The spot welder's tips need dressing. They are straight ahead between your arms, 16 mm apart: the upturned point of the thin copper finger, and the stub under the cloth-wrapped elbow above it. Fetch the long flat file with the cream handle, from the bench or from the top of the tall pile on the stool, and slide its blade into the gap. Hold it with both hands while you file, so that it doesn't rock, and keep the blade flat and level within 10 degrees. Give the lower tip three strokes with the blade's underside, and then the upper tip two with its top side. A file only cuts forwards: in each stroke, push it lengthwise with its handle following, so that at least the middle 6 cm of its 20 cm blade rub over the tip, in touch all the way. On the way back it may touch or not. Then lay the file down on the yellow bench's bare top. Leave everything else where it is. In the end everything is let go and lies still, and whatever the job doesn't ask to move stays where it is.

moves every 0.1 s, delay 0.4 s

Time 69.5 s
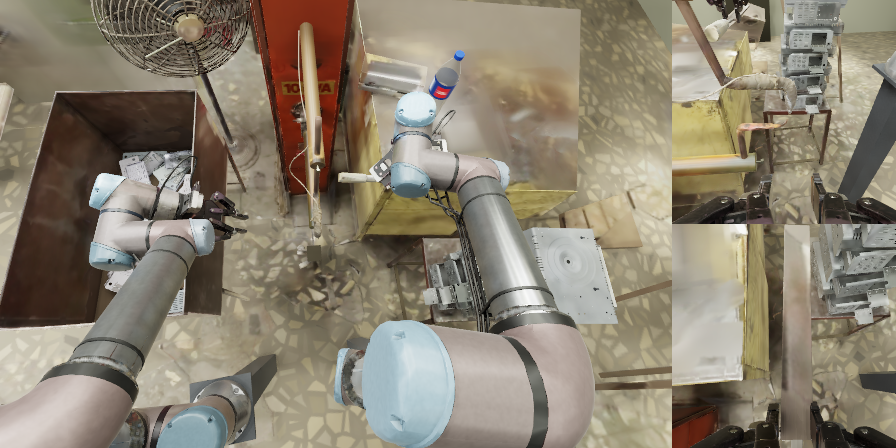C572 R564690347520598500499500400026 L453695313577564499499500400034

R577561563
R589573563
R594581557
R575565543
R579572539
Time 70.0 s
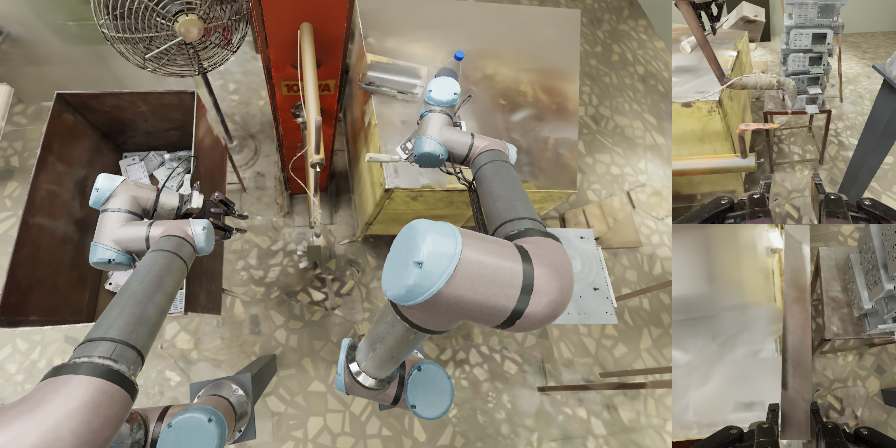C572 R587706372520598500499500400026 L453695313577564499499500400034

R577573532
R575573527500500499490
R567566522
R552552515
R534535509
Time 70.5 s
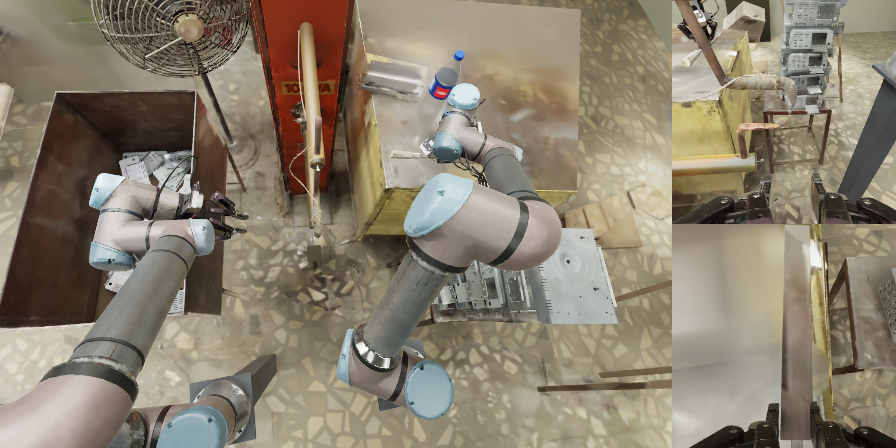C572 R615729390520598500499500400026 L453695313577564499499500400034

R520520505
R510510503
R505505502
R503502502
R501501502
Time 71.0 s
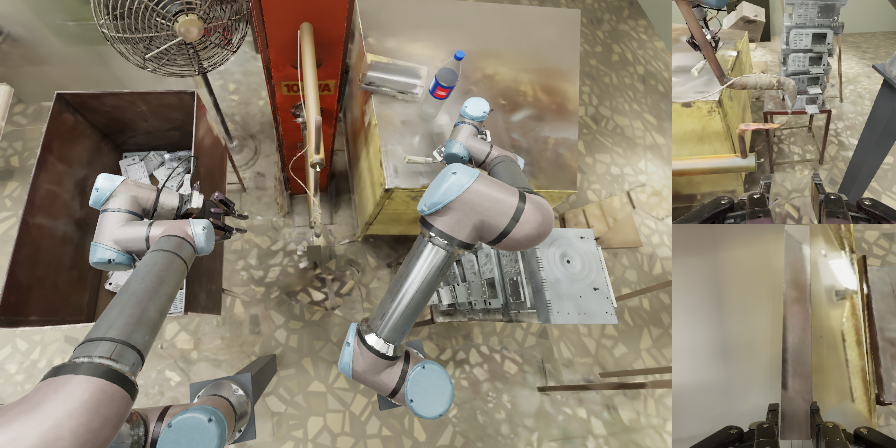C572 R633747396521598500499500400026 L453695313577564499499500400034

hold
hold
hold
hold
hold
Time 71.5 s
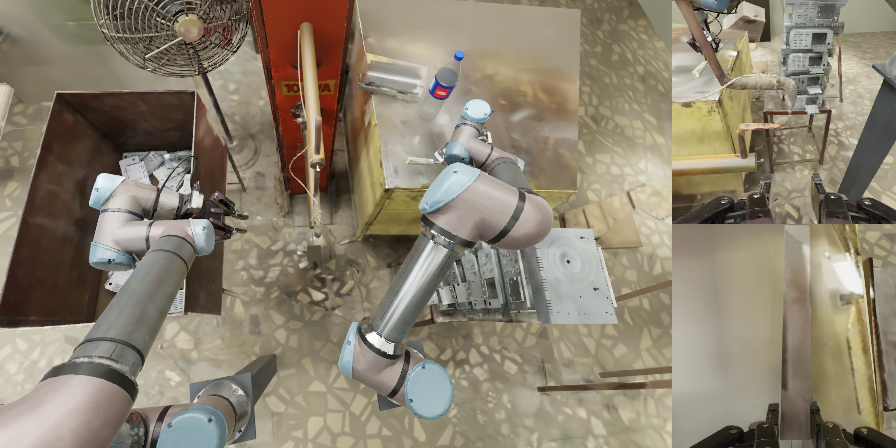C572 R635749396521598500499500400026 L453695313577564499499500400034

R500503500
R500505500
R500507500
R500508500
R500508500
R500508500
R500507500
R500507500
R500506500
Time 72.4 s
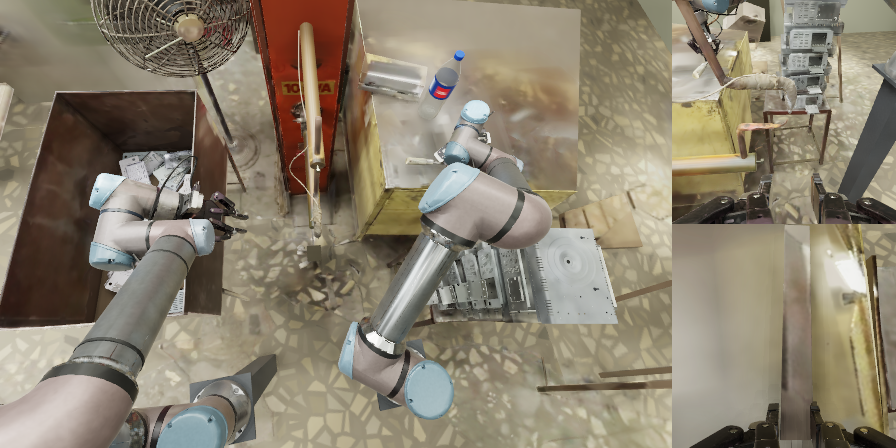C572 R635750396521598500499500400026 L453695313577564499499500400034

R500506500
R499505500
R499505500
R499505500
R499504499
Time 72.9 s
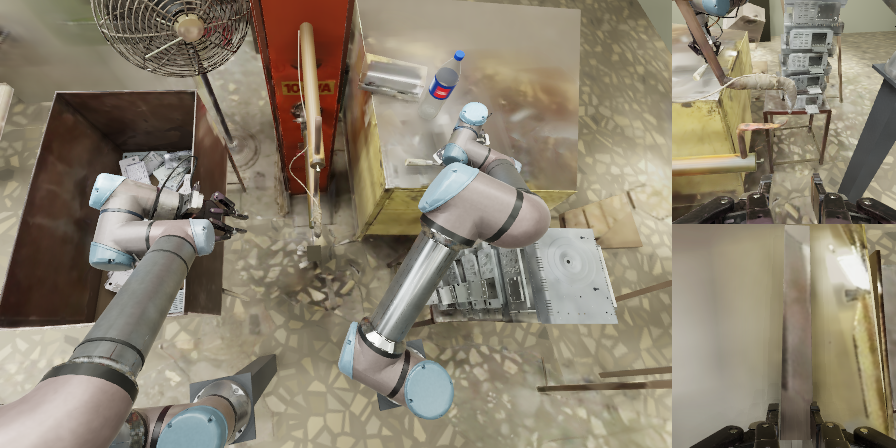C572 R635752396521598500499500400026 L453695313577564499499500400034

R500504499
R500504499
R500504499
R499505499
R499505499
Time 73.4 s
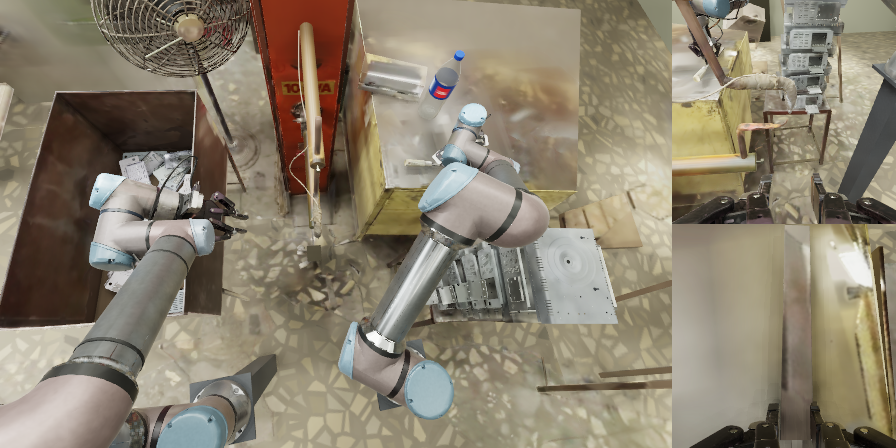C572 R635754396521598500499500400026 L453695313577564499499500400034

R499505499
R499505499
R500504499
R500503499
R500502499
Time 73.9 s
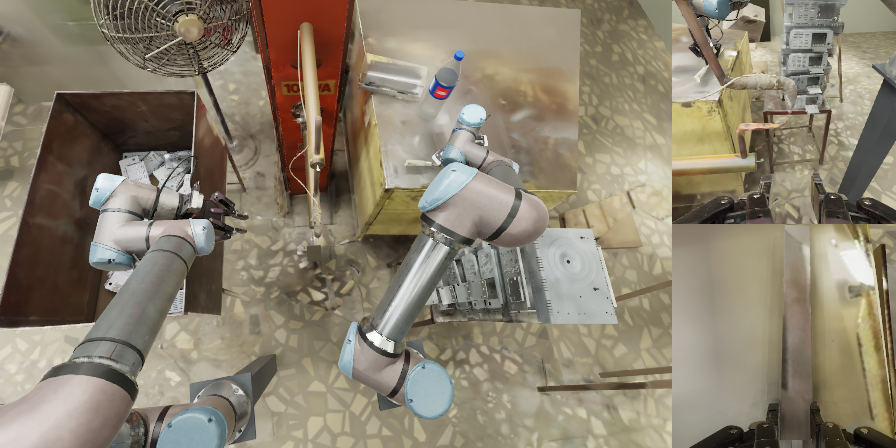C572 R635755397521598500499500400026 L453695313577564499499500400034

hold
hold
hold
R499501499500500500518
R499501499500500500518
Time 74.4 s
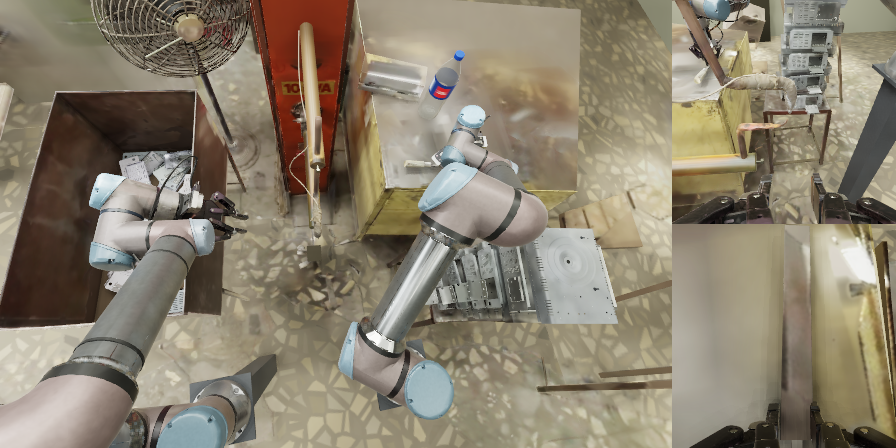C572 R635756396521598500499500400026 L453695313577564499499500400034

R499501499500500500518
R500500500500500500518
R500500500500500500515
hold
hold
hold
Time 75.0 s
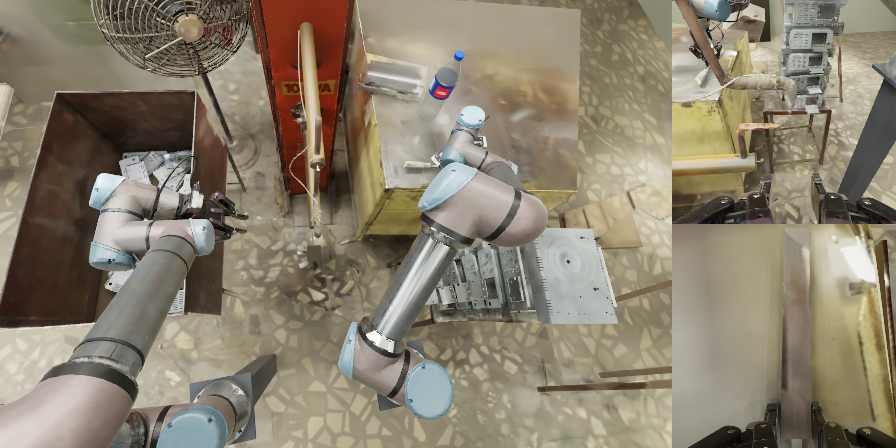C572 R635756396521598500499500400036 L453695313577564499499500400034

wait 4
R500497500500500500506
R500494501500500500506
R500488501500500500512
R500482501500500500512
R501477501500500500513
R501475501500500500512
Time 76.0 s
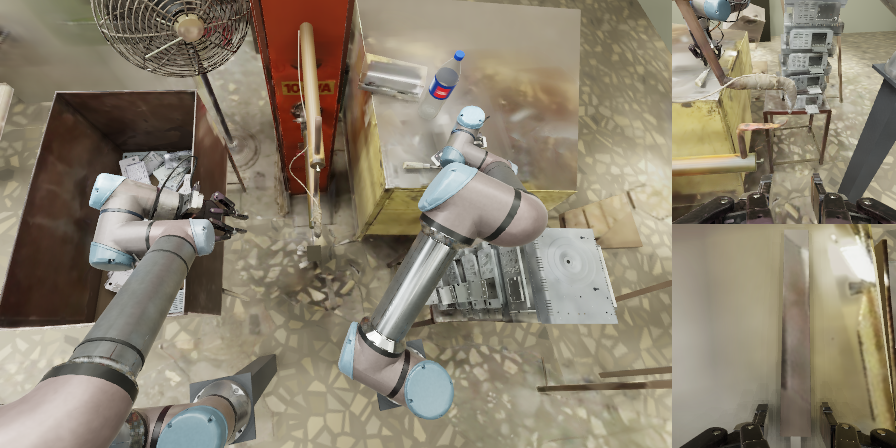C572 R635756396521598500499500400044 L453695313577564499499500400034

R501474501500500500514
R501474501501500500512
R500474501501500500514
R500474501501500500512
R500474501500500500513
